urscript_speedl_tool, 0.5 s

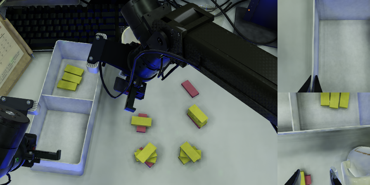R -7 597 381, -39 90 17, 20 -10 97, 34. L -196 651 264, 7 83 56, 99 0 -13, 2. Camera 711, 4 86 51, 100 -4 0

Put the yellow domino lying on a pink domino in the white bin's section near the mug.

speedl(in_tool([-0.112, -0.053, 0.038, 0.18, -0.23, -0.06]), a=5) # right
rq_move(155) # right
speedl(in_tool([0.000, 0.000, 0.000, 0.00, 0.00, 0.00]), a=5) # left
rq_move(254) # left
